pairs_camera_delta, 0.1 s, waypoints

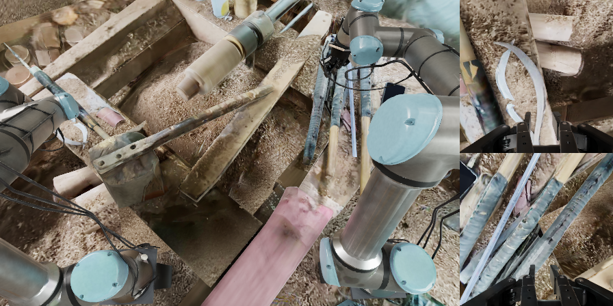R 373 -299 1024, 0 35 94, -93 34 -12, 26. L -679 -111 1026, -14 22 96, -79 56 -24, 35. Camera 968, -2 -42 -91

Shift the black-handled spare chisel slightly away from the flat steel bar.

R: position x=+105 y=+20 z=+47 rotation rx=+1.3 ry=+8.0 rz=+20.9 grip=+1 | L: position x=+0 y=+0 z=+0 rotation rx=+0.3 ry=+0.4 rz=+0.1 grip=-1
